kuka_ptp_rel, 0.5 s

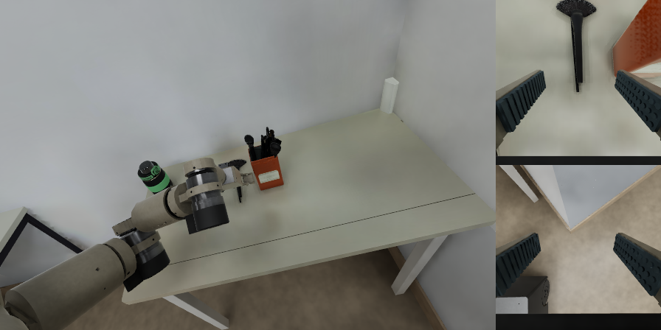R joints 117 -88 68 83 -11 -59 -154, 449 -433 -203, 41 -2 -91, -1 -100 2, 76. L joints 8 81 -33 -95 -17 117 -87, 605 405 77, 43 31 -85, 59 -81 0, 74. Base. Head 32 50. Camera 297 22 624, 51 49 -70, 48 -84 -25

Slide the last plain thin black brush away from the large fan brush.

L: PTP_REL {A1 -8.60, A2 1.54, A3 -14.77, A4 22.61, A5 -21.79, A6 -1.84, A7 8.95}
L: GRIP(15.9)
